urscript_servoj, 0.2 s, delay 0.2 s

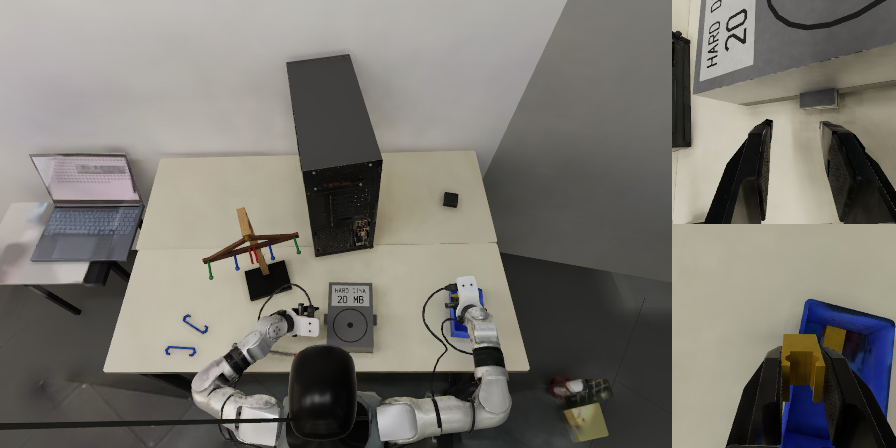R joints -19 -91 14 9 82 42 11, 314 -344 106, 66 3 -75, 9 -100 4, 20. L joints -36 54 -42 -19 1 20 -36, 295 47 51, 43 -62 -65, -83 2 -56, 29. Camera -83 -37 1147, 53 2 -85, -1 -100 -3
servoj([-0.3291, -1.5956, 0.2420, 0.1573, 1.4293, 0.7394, 0.1949]) # right
rq_move(193) # right
servoj([-0.6309, 0.9411, -0.7359, -0.3342, 0.0106, 0.3471, -0.6204]) # left
rq_move(164) # left

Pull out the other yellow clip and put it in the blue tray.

servoj([-0.6379, -1.5206, 0.3749, 0.3755, 1.3050, 1.0290, 0.2495]) # right
rq_move(255) # right
rq_move(168) # left
